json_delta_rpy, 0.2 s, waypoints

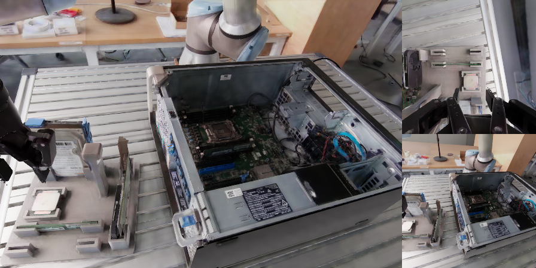R 439 -465 121, 0 1 -100, -22 -98 -1, 52. Camera 740 -303 492, -63 30 -72, 31 94 12

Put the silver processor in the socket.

{"arm": {"position": {"x": 0.0, "y": 1.2, "z": -23.9}, "grip": 0.61}}
